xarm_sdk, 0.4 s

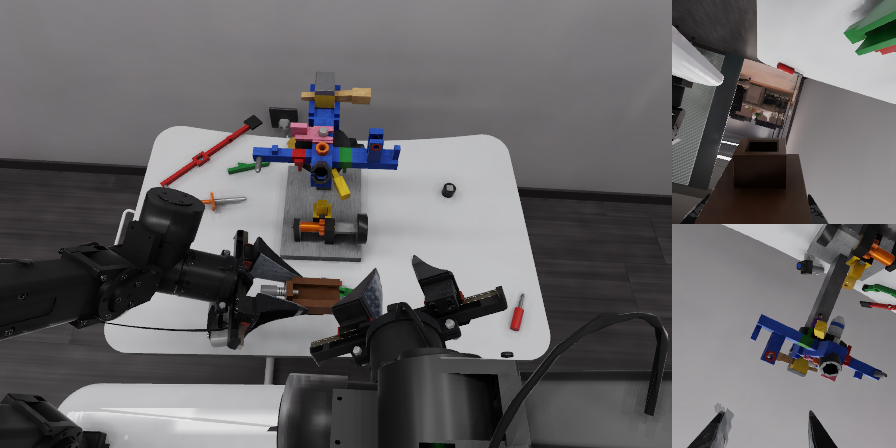R 169 -72 297, 86 -6 -51, -17 90 -40, 38. L 192 35 158, -2 -89 -45, 96 11 -26, 46. Camera 0 -1 700, 48 -2 -88, 1 -100 3
right.set_servo_cartesian([169.3, -71.8, 297.2, -141.9, 49.5, -138.2])
right.set_gripper_position(363)
left.set_servo_cartesian([191.8, 35.4, 157.7, -149.8, 58.6, 122.8])
left.set_gripper_position(446)

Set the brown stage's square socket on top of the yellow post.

right.set_servo_cartesian([179.7, -87.7, 297.5, -152.5, 51.0, -154.9])
right.set_gripper_position(373)
left.set_servo_cartesian([241.6, 42.7, 135.9, -144.2, 65.2, 126.3])
left.set_gripper_position(7)
